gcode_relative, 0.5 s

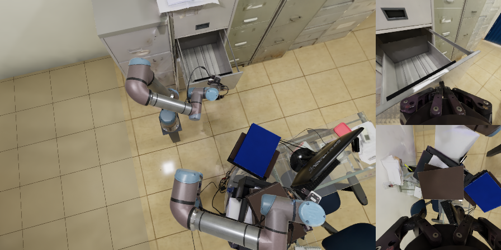R 482 -413 1336, 28 -24 -93, -1 97 -25, 88. L 423 472 960, 39 55 -74, 82 -58 1, 0. Camera 39 -107 2306, 6 23 -97, 97 -26 0

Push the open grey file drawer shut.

T2 G91 G1 X2.1 Y111.5 Z0.1 A0.0 B0.0 C0.0 S0.3
